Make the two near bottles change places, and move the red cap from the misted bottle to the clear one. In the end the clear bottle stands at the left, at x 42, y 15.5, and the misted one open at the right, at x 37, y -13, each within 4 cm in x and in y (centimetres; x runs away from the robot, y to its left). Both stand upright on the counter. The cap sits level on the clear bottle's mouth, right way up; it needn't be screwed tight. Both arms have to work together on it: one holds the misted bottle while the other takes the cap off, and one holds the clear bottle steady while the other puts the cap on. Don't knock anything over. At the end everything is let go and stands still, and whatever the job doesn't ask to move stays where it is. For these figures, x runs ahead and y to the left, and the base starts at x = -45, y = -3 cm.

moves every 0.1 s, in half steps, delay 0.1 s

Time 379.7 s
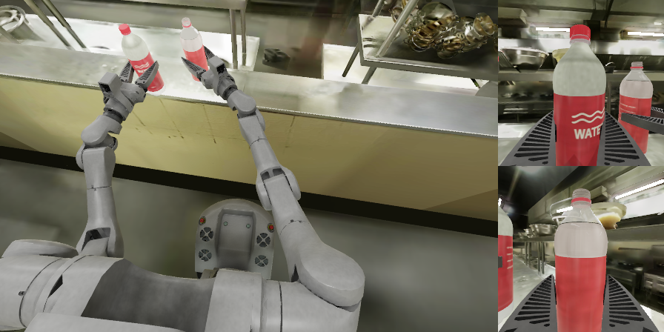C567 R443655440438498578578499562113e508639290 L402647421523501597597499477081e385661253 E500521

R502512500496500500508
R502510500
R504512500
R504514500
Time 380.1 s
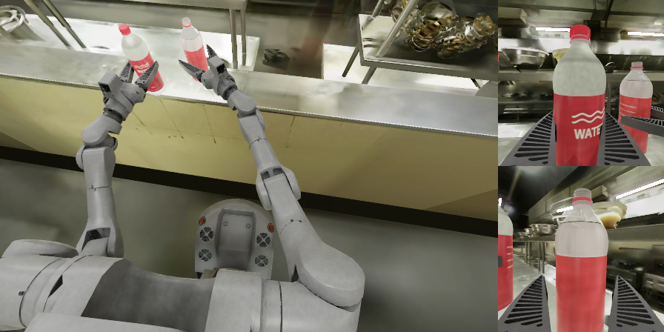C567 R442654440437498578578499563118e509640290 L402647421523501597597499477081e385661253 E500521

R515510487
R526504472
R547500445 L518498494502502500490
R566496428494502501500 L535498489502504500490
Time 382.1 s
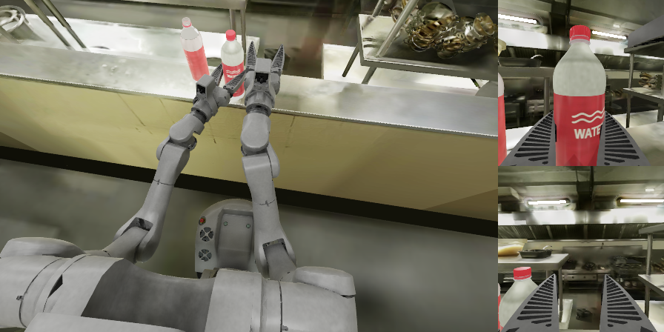C567 R514618405513499599599500487080e507662249 L492650419547502588588498453081e411662269 E500521

R506516501 L619480529504510500490
R504516502 L617480529504508500490
R504516502 L594482522504506500490
R504516502 L572484516504506502490
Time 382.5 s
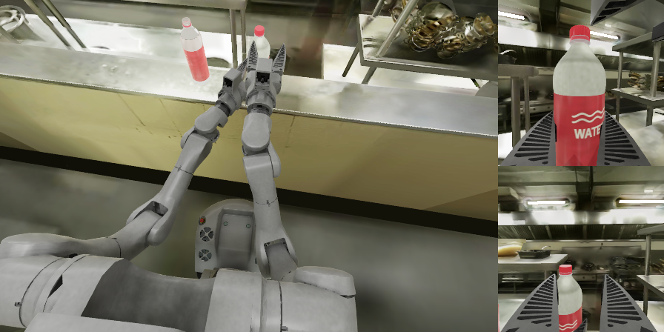C567 R514618405513498599599500487080e508663249 L514650424552502585585498448081e419658279 E500521

R505518514 L541496508e505482532
R508518525 L522504502e494488521
R508510543 L506512501
R507506558 L502516502
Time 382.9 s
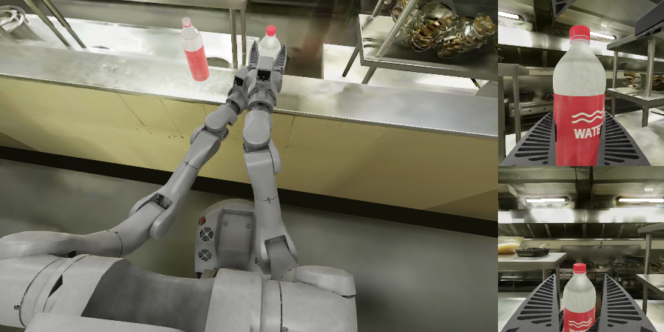C567 R515619409513500599599500487080e508662253 L518653425553502585585499447081e421656284 E500521

R506504562 L506514497
R506502562e513486551 L506516497
R505502552e516488543 L506514497
R512502539 L508512495
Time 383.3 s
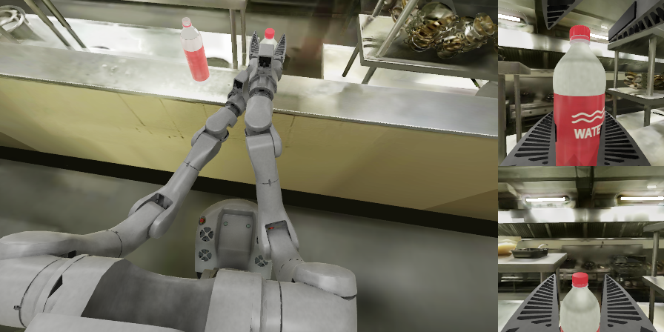C567 R516619421512500599599500488080e509659261 L518654425553499585585499447081e420655284 E500521

R508504521 L508512495e491496507
R505506508 L508512495e491496507
R504508502 L506512497
R504510502 L504512498
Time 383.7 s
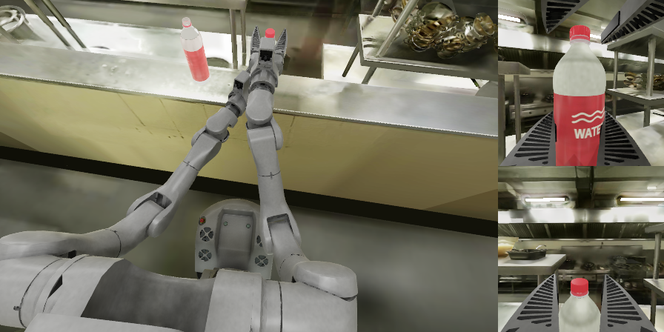C567 R516619423513499599599500487080e510658264 L518654425553499585585499447081e419655285 E500521

R504510502 L504510498
R502510502 L504512498
R502510500 L504512498
R504510500 L504512498
R504510502 L504512496
R502510502 L504512496
R502508500 L504510498
R502510500 L504510498
R502510500 L504510498
R502508504498500500492 L504510498
R501508508498500500492 L504510498
R501508508498500500484 L504510498
R502508504498500500484 L504508498
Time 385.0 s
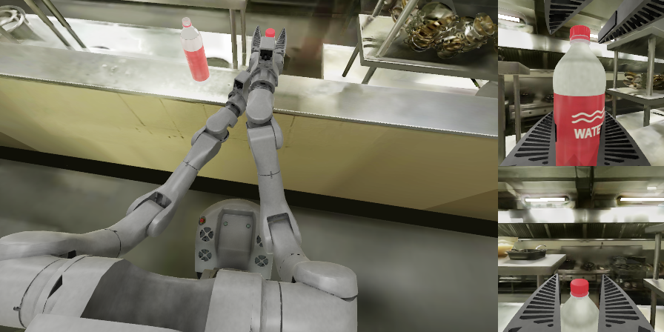C567 R517619424513499599599500487067e510658265 L518654425553499585585499447081e419655285 E500521

R502508502498500500484 L504508498
R502510500498500500484 L504508498
R502510500498500502484 L504508498
R502510502498500502484 L504508496
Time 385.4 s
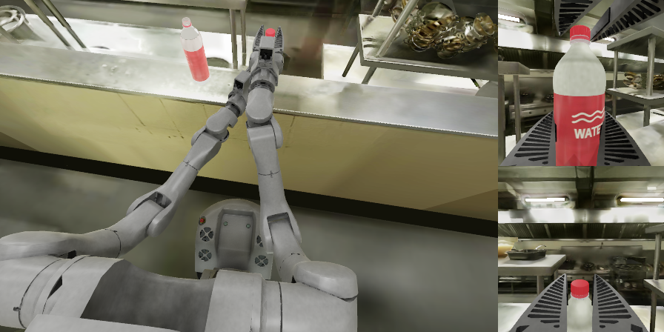C567 R516618424513499599599500487038e510658265 L518654425553499585585499447081e419655285 E500521

R502510502498500500484 L504508496
R502512500498500500484 L504508498
R502512500498500500484 L504506498
R502510500498500500492 L502506498
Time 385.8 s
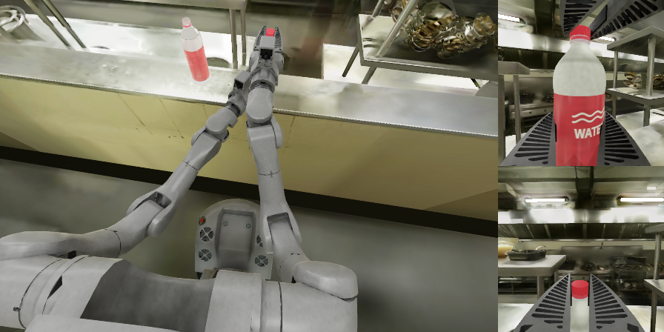C567 R517618424513499599599500487030e510658265 L519654425553499585585499447081e419655285 E500521

R502510502498500500492 L502508498
R500512502498494500492 L504508496498504500490
R500512500498488500490 L504506496498506500490
R500510500498474500490 L506506495498514500490
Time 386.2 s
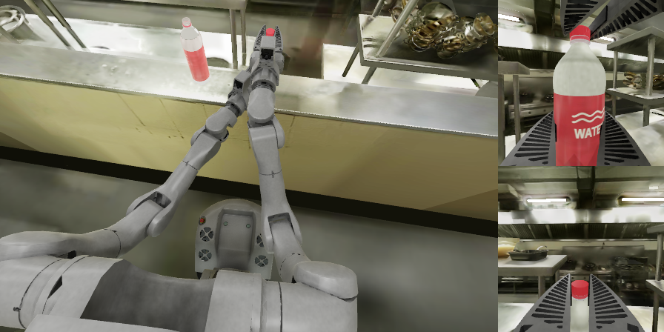C567 R516618424509499600600500491030e514658265 L518654425554499584584499446081e418654286 E500521

R500510500498464500490 L506508495498518502490
R502510498498460498490 L508508495500520502490
R500510498498458498490 L508508495500522502490
R500510498498456498490 L506508495498524500490
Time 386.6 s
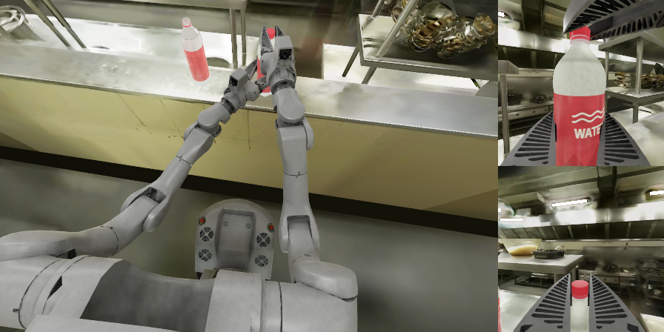C567 R516618424481499598598501519030e527659267 L519654425565499576576499435081e414652289 E500521

R498508500498454498490 L504508496498522502490
R500508500498454498490 L504506496500522502490
R500508500500454498490 L504506496500522502490
R502506500500454500490 L504506496500522502490
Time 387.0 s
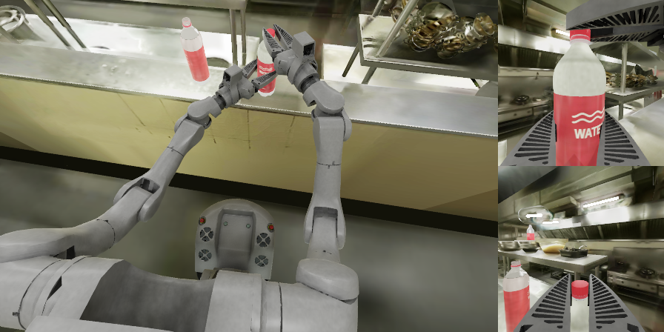C567 R514618424450499587587499550030e543653275 L520654424576499565565499424080e410648295 E500521

R504506502498454500490 L506506495500522502490
R504502502498458500490 L506506495500522502490
R504498504498462500490 L504506498498520502490
R504498504498472500490 L504506498498514502490
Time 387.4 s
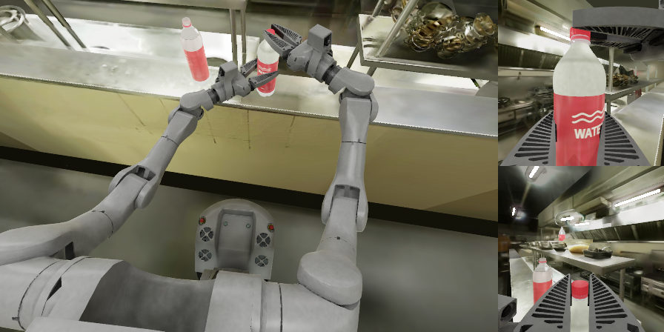C567 R514618423426499567567499574030e551642285 L520654423584499554554499416080e409642301 E500521

R504496504498482500490 L504506498500510502490
R504486502498492500490 L504506498
R504476504 L504506500
R504472502 L504506498
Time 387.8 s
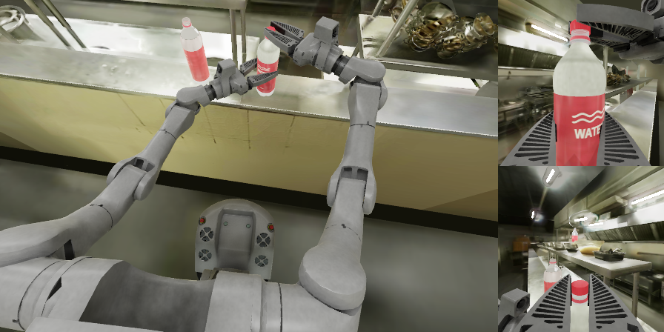C567 R514615423421499561561499579030e553633292 L520654423587500550550499413080e409638305 E500521

R504466502e520484504 L504508498
R504478504e518488500 L504506498
R506496503 L504506498
R504504502 L504506498
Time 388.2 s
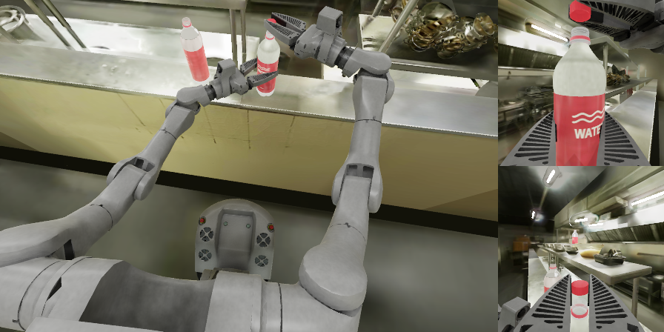C567 R514610423421499561561499579030e555632293 L520654423587500550550499413080e409638305 E500521

R502506502 L504506498
R502508502 L504506498
R502508502 L504506498
R502506502 L504506498
R500506500 L504506498
R500506500 L504506498
R502508502 L504506498
R502510502 L504506498
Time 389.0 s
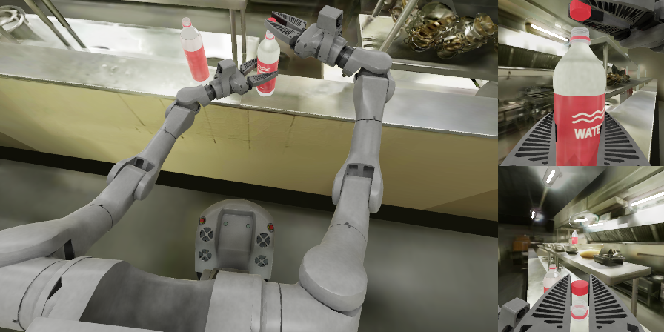C567 R514610423421499561561499579030e555631293 L520654423587500550550499413080e409638305 E500521

R502508502 L504506498
R502508500 L504506498
R502508500 L504506498
R502508502 L504506498500500502540
R500508502 L504506498500500502540
R500508500 L504506498500500500535
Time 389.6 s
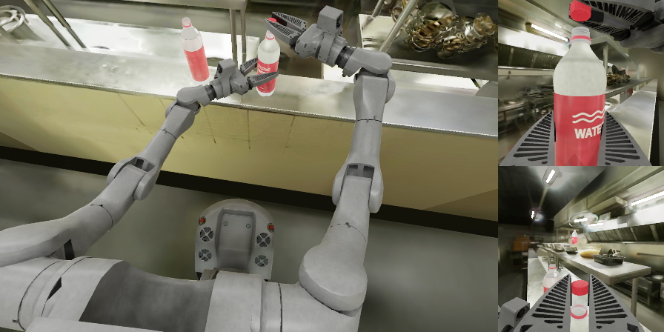C567 R514610423421499561561499579030e555631293 L520654423587500550550499413110e409638305 E500521

R500506500 L502504498500500500510
R502506500 L502502498
R502508502
R502508502
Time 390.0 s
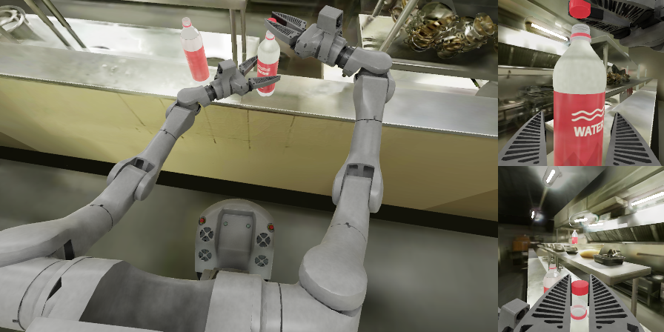C567 R514610423421499561561499579030e555631293 L520655423587500550550499413119e409639304 E500521

R502508502
R486496503 L485500489
R470484507 L468500481500496502500
R435476514498506502490 L433502466500490502500
R411474518498514502490 L411504450500486500500
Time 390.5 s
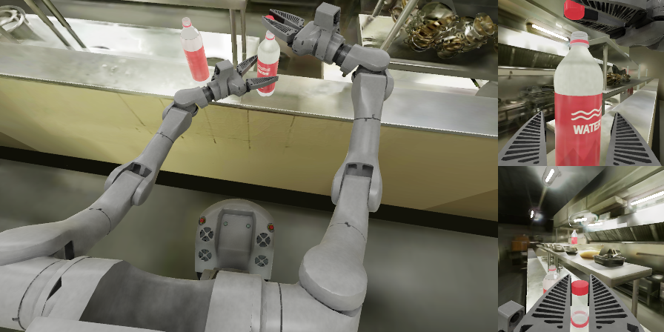C567 R509606425423499564564498577030e552634292 L515653420585500553553500415119e403644297 E500521

R379492517496526502490 L389510448498482500500
R363510521496536502490 L379514453498480500500
R351520518496538500490 L368514460498474500500
R351516520496538502490 L364514462498472500500
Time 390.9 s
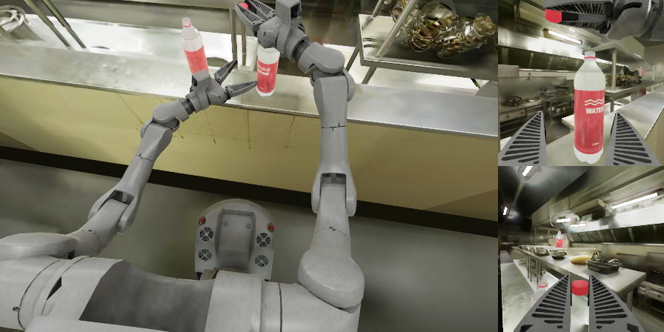C567 R485604431441499580580498559030e537642289 L490652413576499565565500424119e390654278 E500521

R355508521498538502490 L364514462498472500500
R357506519496538504490 L364514464498472500500
R381510515496528504490 L366514484498472500500
R401520513496518502490 L366514506498472500500
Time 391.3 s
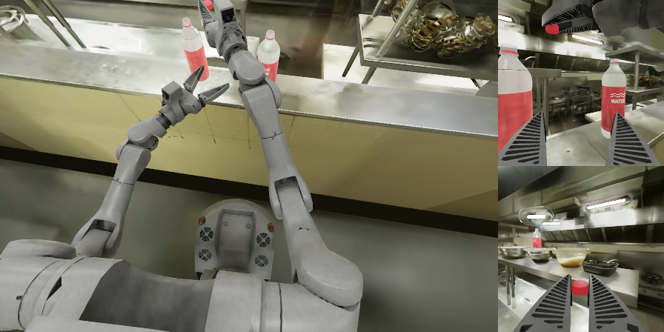C567 R459604436463499593593500537030e514645285 L461653408560499580580500440119e382657261 E500521

R433530514498510500490 L380508531498476500500
R443534509 L394504546498480500500
R459540510 L424504543498486500500
R465540509 L449498535500490500500e509502513
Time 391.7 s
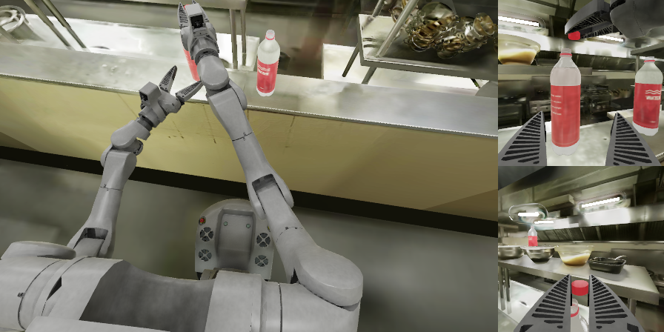C567 R447610438467499594594500533030e504643284 L440654415548501588588499452119e379657256 E500521

R482526506e507500505 L476496518e511504507
R494514503e513500507 L495496507
R504508504
R502510502
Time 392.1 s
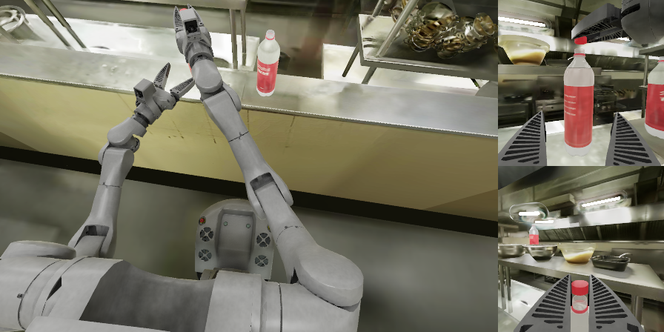C567 R445611438468499595595500532030e504643284 L436654418546501589589499454119e380657257 E500521

R500510500
R500510500
R498512500
R498510500
R498510500
R500510500
R500510500
R498510500
R498512500
R498512500 L507500515
R498510500 L515500531
R500510500 L529500556
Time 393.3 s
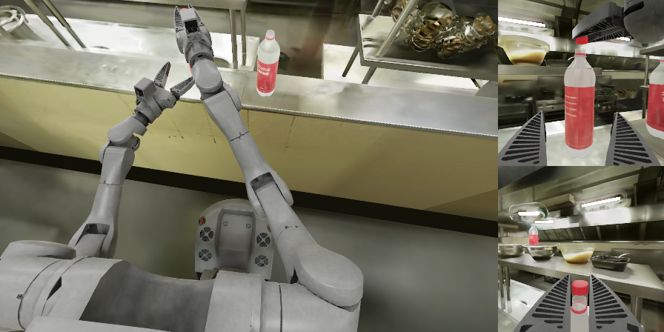C567 R445611438468499595595500532030e504643284 L438654420546501589589499454119e382657261 E500521

R500512500 L537496573
R498512500 L539490581
R498510500 L538488583
R498510500 L530490566
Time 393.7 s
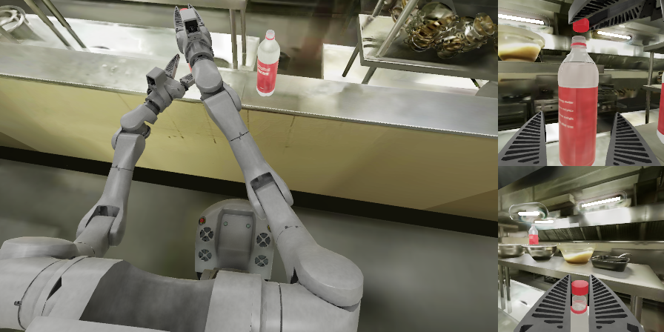C567 R445611438468499595595500532030e504643284 L445656435546502589589499454119e386655273 E500521

R498510500 L523488550
R498512500 L512492527502498498492
R500512500 L505494510502498498492
R500510500 L504498500500500500484
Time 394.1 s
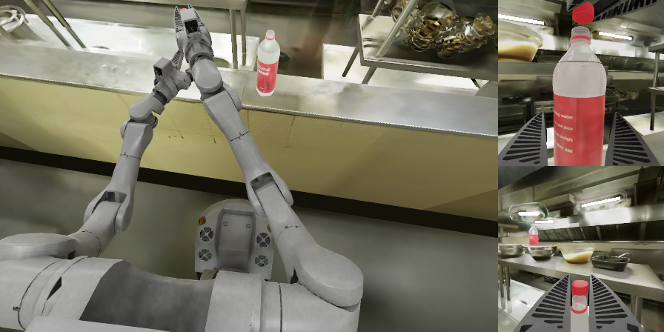C567 R445611438468499595595500532030e504643284 L448654441545500589589499455111e389653281 E500521

R500510500 L502500500500500500484
R500510502 L502502500500500500484
R500510502 L502502500500500500484
R500508500 L502502500500500500484
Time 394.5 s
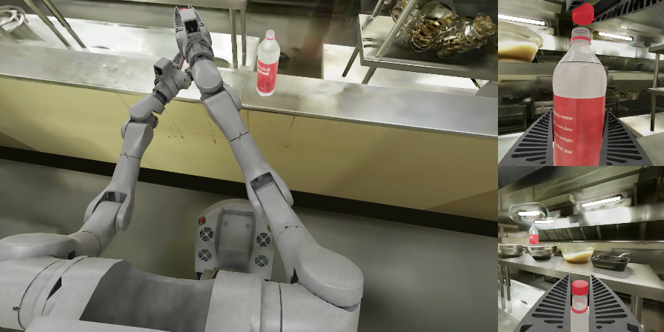C567 R445612438468499595595500532030e504643284 L448654441545500589589499455089e390653281 E500521

R500506500 L502502500500500500484
R500506500 L502500500500500500484
R500506500 L502500500500500500492
R500506500 L502502500500500500492
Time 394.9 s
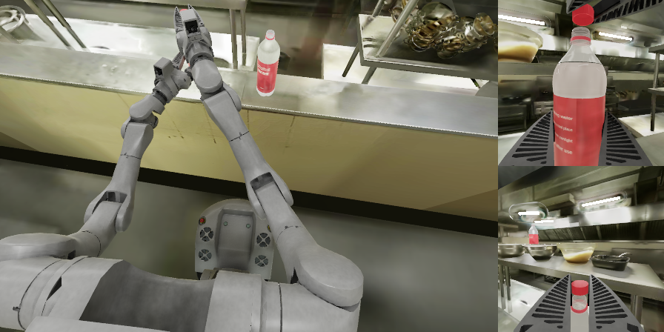C567 R445612438468499595595500532030e504643284 L448654441545500589589499455088e390653281 E500521

R500506500 L502502500500500500492
hold
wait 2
R498510502
R497518506
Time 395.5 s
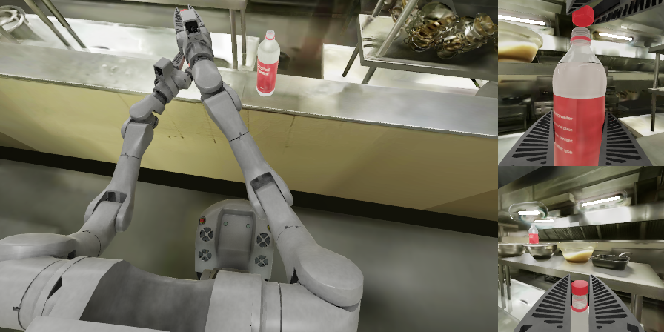C567 R445613438467500595595500533030e504643284 L448654441545500589589499455088e390653281 E500521

R496520504
R498518502
R498518500
R500520500e518506502
